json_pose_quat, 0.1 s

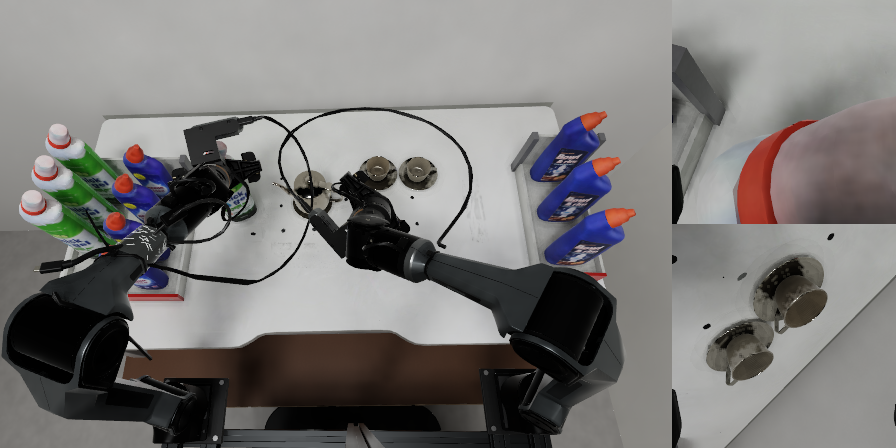R 346 -54 172, 66 -12 -74, 63 62 47, 91. L 416 245 188, 61 17 -77, 25 -97 -2, 99. Camera -11 7 862, 41 2 -91, -2 -100 -3
{"right": {"position": [0.346, -0.054, 0.172], "rotation": [0.345, 0.423, 0.831, 0.105], "gripper": 0.091}, "left": {"position": [0.416, 0.245, 0.188], "rotation": [0.051, -0.934, -0.116, -0.335], "gripper": 0.099}}

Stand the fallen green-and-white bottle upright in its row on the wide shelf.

{"right": {"gripper": 0.092}, "left": {"position": [0.417, 0.246, 0.188], "rotation": [0.046, -0.933, -0.117, -0.338], "gripper": 0.058}}
